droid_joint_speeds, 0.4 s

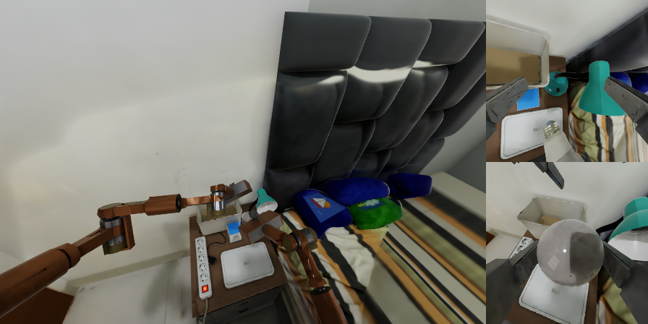R joints 115 -115 -92 -99 -5 60 -14, 563 -41 288, 68 36 -64, 48 -88 2, 56. L joints 20 87 -21 -82 -23 73 -108, 676 0 315, 55 -27 -79, 19 -88 43, 82. Base. Camera 160 1 938, 78 -2 -62, -2 -100 1

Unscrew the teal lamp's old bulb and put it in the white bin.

[0.69, 0.20, -0.05, 0.67, 0.24, 0.26, 0.12, 0.37, 0.34, -0.47, -0.19, -0.69, 0.00, 0.35, 0.19, 0.02, 0.000, 0.000, 0.000]
